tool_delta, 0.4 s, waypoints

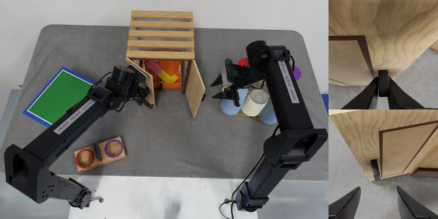R 187 659 363, -63 77 0, -1 -2 100, 44. L -67 697 379, 45 75 48, 75 -3 -66, 11. Camera 855, 1 92 40, 100 -1 0

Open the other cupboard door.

R501498498500501501501 L477488479477498530493
